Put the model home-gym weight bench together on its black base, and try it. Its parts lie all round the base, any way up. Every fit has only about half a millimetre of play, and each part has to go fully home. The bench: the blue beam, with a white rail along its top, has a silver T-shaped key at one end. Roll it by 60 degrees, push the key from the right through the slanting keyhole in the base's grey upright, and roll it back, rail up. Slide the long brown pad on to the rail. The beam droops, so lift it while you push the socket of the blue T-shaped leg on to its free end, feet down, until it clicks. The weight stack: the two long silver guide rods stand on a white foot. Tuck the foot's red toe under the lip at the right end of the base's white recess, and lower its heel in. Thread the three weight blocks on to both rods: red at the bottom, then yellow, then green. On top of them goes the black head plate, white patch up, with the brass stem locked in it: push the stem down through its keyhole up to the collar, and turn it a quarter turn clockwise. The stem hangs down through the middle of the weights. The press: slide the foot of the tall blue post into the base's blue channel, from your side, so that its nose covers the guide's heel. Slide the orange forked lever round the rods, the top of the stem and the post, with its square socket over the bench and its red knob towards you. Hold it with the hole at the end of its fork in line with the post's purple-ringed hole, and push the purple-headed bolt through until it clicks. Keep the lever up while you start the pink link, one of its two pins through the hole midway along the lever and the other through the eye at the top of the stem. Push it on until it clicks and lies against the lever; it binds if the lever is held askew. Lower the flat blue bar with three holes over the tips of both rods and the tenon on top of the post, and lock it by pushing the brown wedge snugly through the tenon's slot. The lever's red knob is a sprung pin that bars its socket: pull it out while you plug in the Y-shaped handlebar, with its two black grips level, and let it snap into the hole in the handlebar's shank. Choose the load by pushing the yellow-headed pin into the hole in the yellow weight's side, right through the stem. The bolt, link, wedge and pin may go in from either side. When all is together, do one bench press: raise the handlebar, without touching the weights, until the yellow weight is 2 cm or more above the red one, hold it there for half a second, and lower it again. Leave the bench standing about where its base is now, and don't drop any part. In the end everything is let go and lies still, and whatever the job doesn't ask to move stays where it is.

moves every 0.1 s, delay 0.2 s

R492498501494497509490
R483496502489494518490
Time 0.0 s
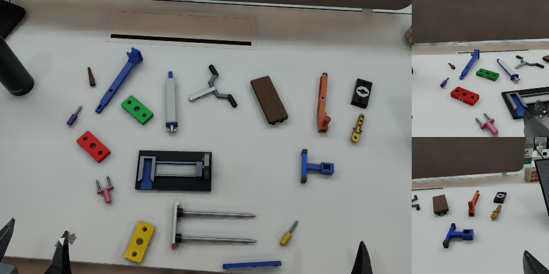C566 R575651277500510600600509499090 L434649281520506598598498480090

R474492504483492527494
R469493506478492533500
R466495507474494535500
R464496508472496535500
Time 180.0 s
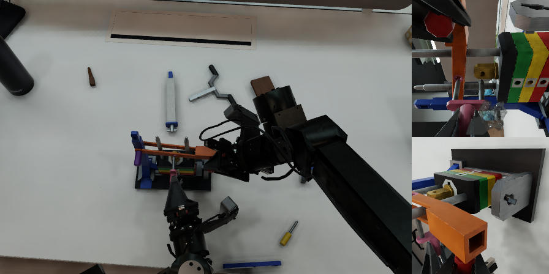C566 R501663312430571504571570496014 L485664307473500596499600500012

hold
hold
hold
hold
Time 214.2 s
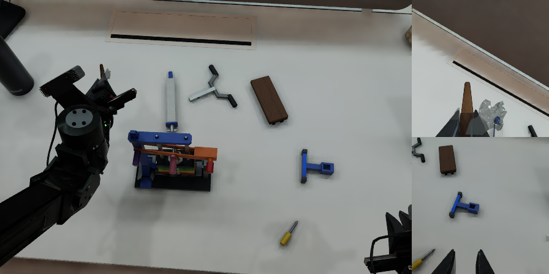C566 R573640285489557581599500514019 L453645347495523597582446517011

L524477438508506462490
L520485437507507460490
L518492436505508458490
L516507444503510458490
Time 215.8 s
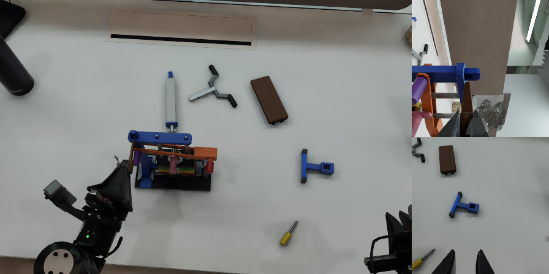C566 R573640285489557581599500514019 L467645308528501596499400501011

L499499507
L500499506
L501498504
L501499502
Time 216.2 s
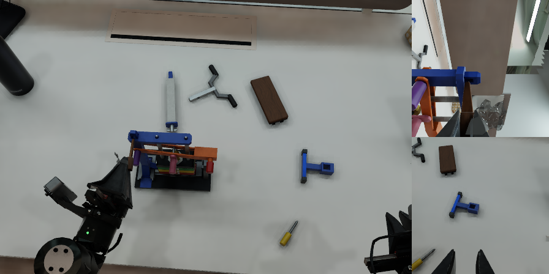C566 R573640285489557581599500514019 L467645310529501596499400501011

hold
hold
L500499504
L500500507
L500500506
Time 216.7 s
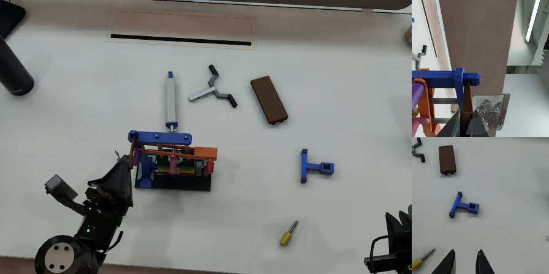C566 R573640285489557581599500514019 L467645310529500596499400501011

L500500505
L500500506
L500500505
L500499506
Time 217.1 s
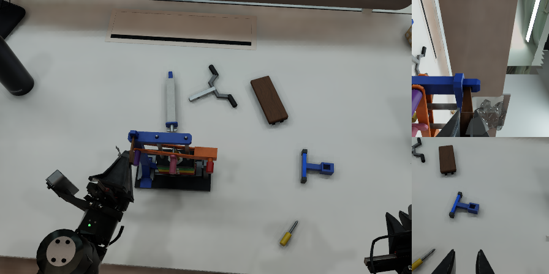C566 R573640285489557581599500514019 L467645313529500596499400501011

L500499507
L500500506
L500500505
L500500506
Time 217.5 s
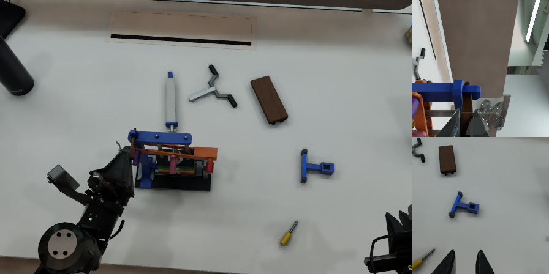C566 R573640285489557581599500514019 L467645315529501596499400501011

L501499506
L501499505
L500500504
L500500500
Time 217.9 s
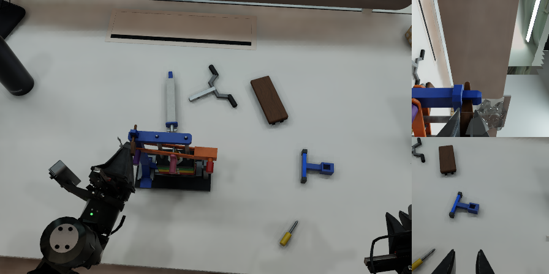C566 R573640285489557581599500514019 L467645316529500596499400501011

L500500500
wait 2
L500500500500500500514
L500500500500500500512
L500500500500500500509
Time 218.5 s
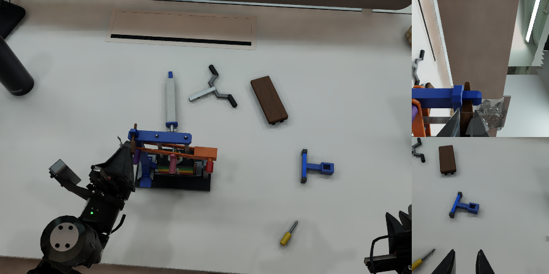C566 R573640285489557581599500514019 L467645317529500596499400501013

hold
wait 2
L499500494
L498500490
L496501488
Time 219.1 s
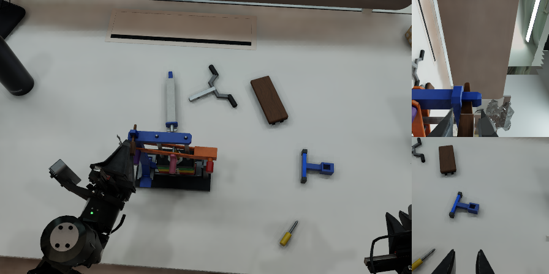C566 R573640285489557581599500514019 L467645316529500596499400501022

L497501492
L497500494
L497500493
L497500492
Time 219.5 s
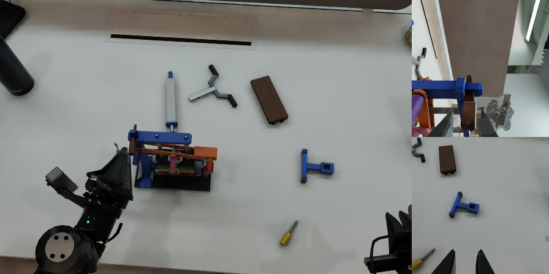C566 R573640285489557581599500514019 L466645313529500596499400501022

L497500492
L497500493
L497502495
L498502498
